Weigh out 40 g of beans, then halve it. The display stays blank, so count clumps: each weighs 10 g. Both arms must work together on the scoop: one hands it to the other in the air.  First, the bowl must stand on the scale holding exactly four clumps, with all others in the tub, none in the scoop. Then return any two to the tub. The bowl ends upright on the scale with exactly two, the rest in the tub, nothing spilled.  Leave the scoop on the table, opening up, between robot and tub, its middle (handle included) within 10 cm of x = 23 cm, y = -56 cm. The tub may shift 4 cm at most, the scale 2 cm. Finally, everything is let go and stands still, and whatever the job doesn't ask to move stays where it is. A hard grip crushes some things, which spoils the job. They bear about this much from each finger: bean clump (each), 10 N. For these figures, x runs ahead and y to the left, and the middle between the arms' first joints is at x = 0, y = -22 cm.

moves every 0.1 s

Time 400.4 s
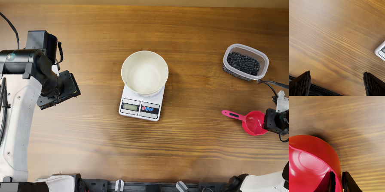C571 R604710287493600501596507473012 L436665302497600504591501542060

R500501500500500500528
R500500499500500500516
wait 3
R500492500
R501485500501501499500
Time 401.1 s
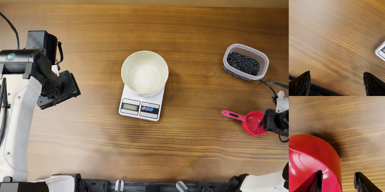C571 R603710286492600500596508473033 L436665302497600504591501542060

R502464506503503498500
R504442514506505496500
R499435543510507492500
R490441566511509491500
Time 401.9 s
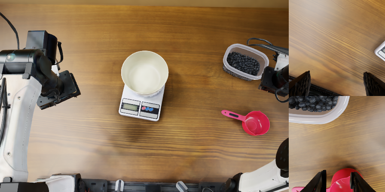C571 R596688319501599510594503467023 L436665302497600504591501542060

R475495574505514496490
R477496568504513496493
R484496550504511497495
R489496536504509497500
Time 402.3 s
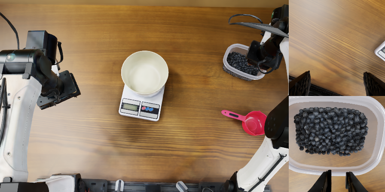C571 R590689340504599513591501459014 L436665302497600504591501542060

R494494518502507498500
R496493510502505498500
R496494506501503499500
R495495504
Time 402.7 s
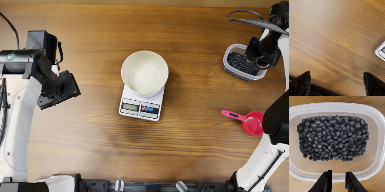C571 R590688342506599514590501456014 L436665302497600504591501542060

R495495505
R495496505
R496497504
R498498502
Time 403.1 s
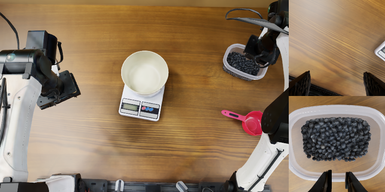C571 R589688343506599514589501455014 L436665302497600504591501542060

hold
hold
hold
hold
R501505503
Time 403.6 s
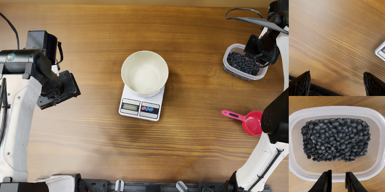C571 R589687344507599514589500455014 L436665302497600504591501542060

R502510506499499501500
R505525513496497502500
R508537520495496504500
R507545516493495505500
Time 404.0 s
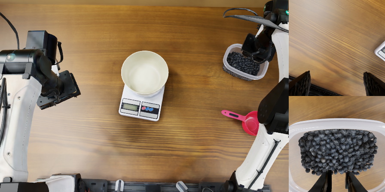C571 R590696349506599510590499456014 L436665302497600504591501542060

R505547508492495505500
R505535501493497505500
R504524498495498504500
R504515497497499504500
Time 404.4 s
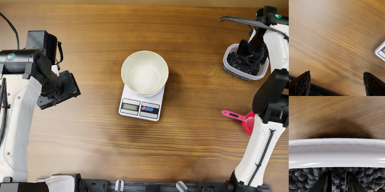C571 R590708350503600501591498458014 L436665302497600504591501542060

R503512497498499503500
R503509498499499503500
R503510497498499503500
R503509496498499503500
R503508497499499503500
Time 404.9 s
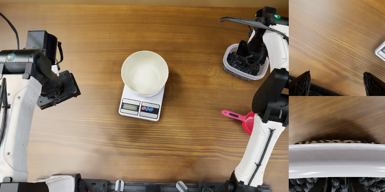C571 R590709350503600501591498458014 L436665302497600504591501542060

R503507497499499503500
R502506496498499503500
R502506496498499503508
R502506498499499503508
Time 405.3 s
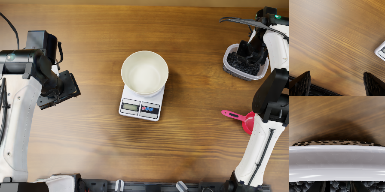C571 R591710350502600501591498459019 L436665302497600504591501542060

R502505497499499503505
R502503498
R501502498
R501502498
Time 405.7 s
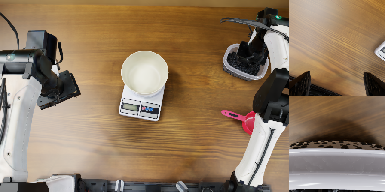C571 R591710349501600500591500459021 L436665302497600504591501542060

R501502498500500501508
R501502498500500500508
R500502497499500500505
hold
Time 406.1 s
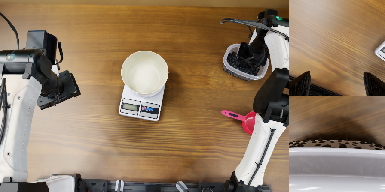C571 R591711349500600500591500459029 L436665302497600504591501542060

hold
hold
R500500500500500500507
R500499500500500500507
R500501500
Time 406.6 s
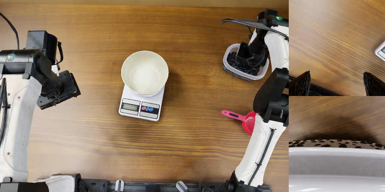C571 R591711348500600499591500459035 L436665302497600504591501542060

R500503499499500500500
R500504499
R500506499
R500506500
R500505501
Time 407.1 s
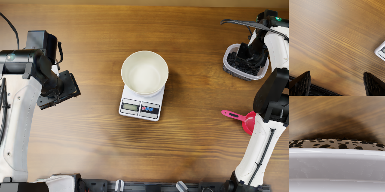C571 R591712348500600499591500459035 L436665302497600504591501542060

R500504501499500500495
R500504501499500500495
R501503502500500500495
R500503502499500500495
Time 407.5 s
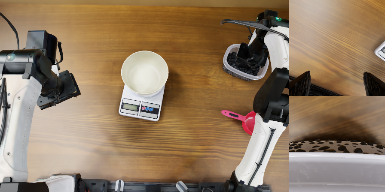C571 R591712348500600499591500459030 L436665302497600504591501542060

R500503502499500500495
R499502501
hold
hold
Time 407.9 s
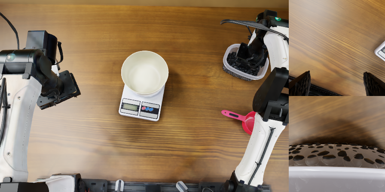C571 R591713349499600499591500459027 L436665302497600504591501542060

hold
hold
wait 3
R500500500500500500493
R501500500500500500493
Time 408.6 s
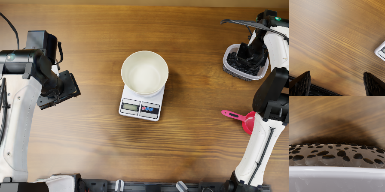C571 R591713349500600498591500459023 L436665302497600504591501542060

hold
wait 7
R500498502501500500500
R500496503
R500493504502500500500
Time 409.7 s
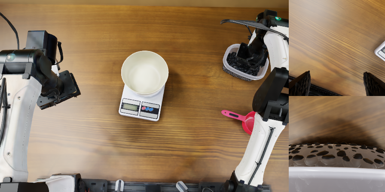C571 R591713349499600498591500459022 L436665302497600504591501542060

R500491505503500499500
R501487507504500499500
R501483508505500499500
R502474509508500499500
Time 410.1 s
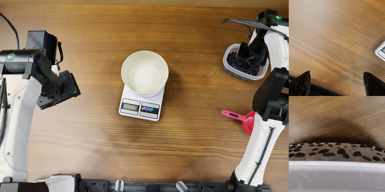C571 R591712349499600498591500459022 L436665302497600504591501542060

R502466509510501498500
R497445506513501497500
R491425506518500496500
R478419504517500495500
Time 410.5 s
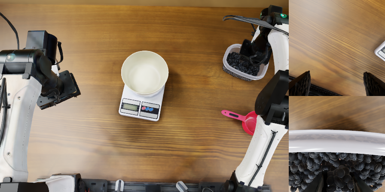C571 R590702349501600505591501459022 L436665302497600504591501542060

R464426500513501494500
R464449497508501495500
R474466496505503496500
R491475497504504497500
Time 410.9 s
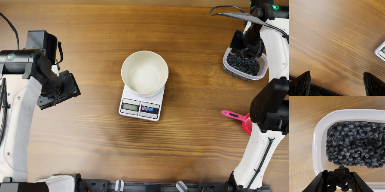C571 R579691349503599510593501462022 L436665302497600504591501542060

R500477499505504497500
R504476502507504497500
R504476502507503497500
R504476500506503497500
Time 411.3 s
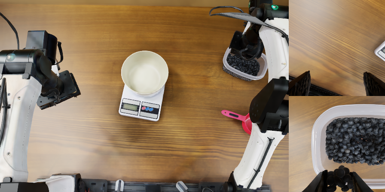C571 R579691349504600509592500460022 L436665302497600504591501542060

R504476500506502497500
R503479500505502497500
R501487500503501498500
R500497500
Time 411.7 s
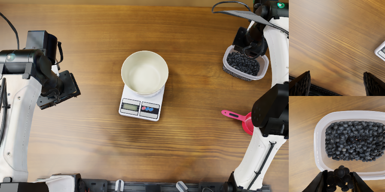C571 R580684349507599514591500459022 L436665302497600504591501542060

R499503500
R498503500
R498503500
R498503500
R499503500
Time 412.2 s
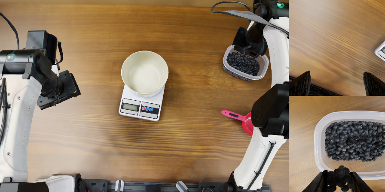C571 R579684349507599514591500459022 L436665302497600504591501542060

R499503500
R500503500
R500503500
R500503500
R493501498500497501500
R486499497500495500500
R466494493500487501500
R450485492502481501500
R434477489504474501500
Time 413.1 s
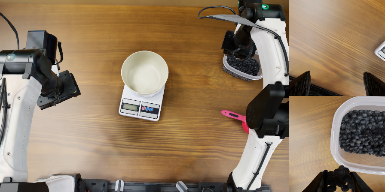C571 R568686347505599511595498470022 L436665302497600504591501542060

R425471486505469502500
R421475482505468502500
R421482479503468502500
R421489477502469502500
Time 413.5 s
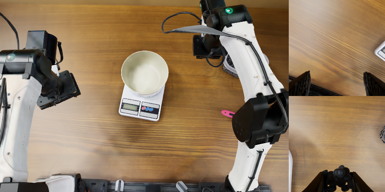C571 R542681342501599515600498503022 L436665302497600504591501542060

R421492477502470503500
R421492476502470503500
R421492477502470503500
R427492482502472503500
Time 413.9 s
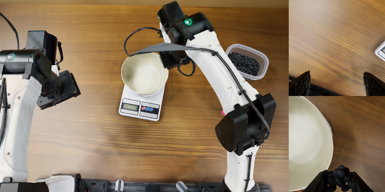C571 R515678335495598517594499535022 L436665302497600504591501542060

R432497486501474503500
R451506490499481501500
R466509494499486501500
R483506499499492501500
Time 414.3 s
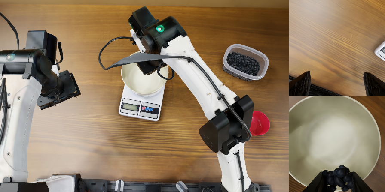C571 R500678332492598517585498552022 L436665302497600504591501542060

R491503501499495502500
R495503502499497502500
R495504502499497502500
R496504502499498501500
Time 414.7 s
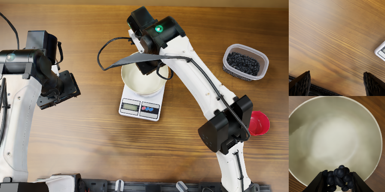C571 R499677332491598517584498554022 L436665302497600504591501542060

R495504502499498501500
R496504502
R498503500
hold
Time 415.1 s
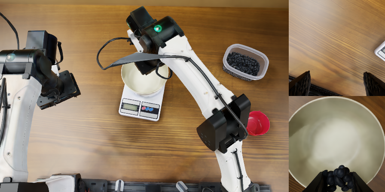C571 R498678332490598516584500555022 L436665302497600504591501542060

hold
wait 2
R495507502
R490514504501500501500
R479535507501499502500
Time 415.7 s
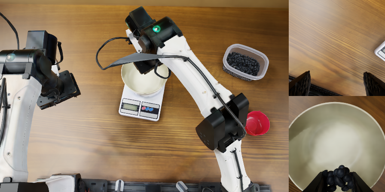C571 R496680334488598518583500555022 L436665302497600504591501542060

R471552506501498501500
R478564499494499496500
R489566495489501492500
R497548497491502494500
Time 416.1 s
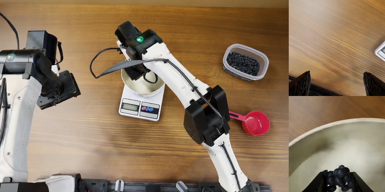C571 R489700335491599512581500558022 L436665302497600504591501542060

R500528499495503496500
R500507500
R499498501
hold
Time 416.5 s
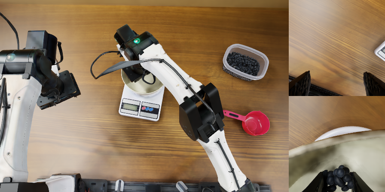C571 R489704335493599510581500558022 L436665302497600504591501542060

hold
hold
hold
R500501499500502500509
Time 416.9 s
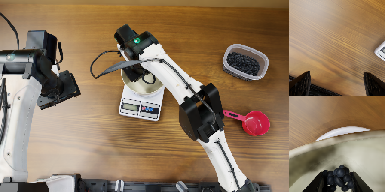C571 R489704335493599510582500557023 L436665302497600504591501542060

R500501500500501500509
R501501499500500500506
R501501498
R502501498
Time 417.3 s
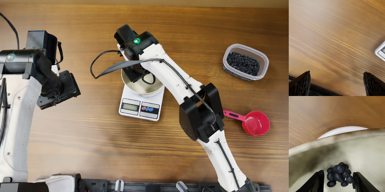C571 R489705335493599510583500556030 L436665302497600504591501542060

R501501498
R499491501502500501500
R498483502503500502500
R498464503507500505500
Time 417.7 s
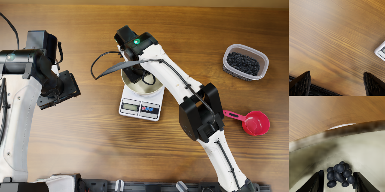C571 R489705335494599509583500556030 L436665302497600504591501542060

R498445503510500508500
R503419504515500513500
R506400506520500516500
R535416508515509512500
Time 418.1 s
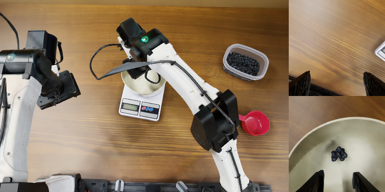C571 R490686334484596522583501556030 L436665302497600504591501542060

R561443511507517506500
R584475516500523502495
R592492517497526500495
R591494513496525500494
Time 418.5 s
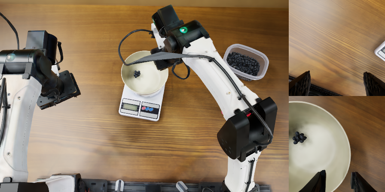C571 R515680338489596524593502536025 L436665302497600504591501542060

R587488513499524501500
R587488512499524501495
R587491511499524501500
R586498510498525500500
